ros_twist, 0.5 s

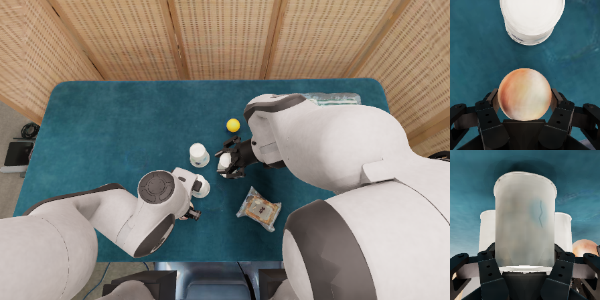R 424 -25 82, -6 76 -64, -100 -8 0, 49. L 272 97 60, 0 1 -100, -40 -92 -1, 61. Camera 161 -41 851, 37 0 -93, -1 -100 -1

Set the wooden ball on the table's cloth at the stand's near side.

right_twist: {linear: {x: -0.013, y: -0.003, z: -0.017}, angular: {x: 0.00, y: 0.00, z: -0.01}}
right_gripper: {position: 0.085}
left_twist: {linear: {x: -0.001, y: 0.001, z: -0.020}, angular: {x: 0.00, y: 0.00, z: 0.00}}
left_gripper: {position: 0.085}
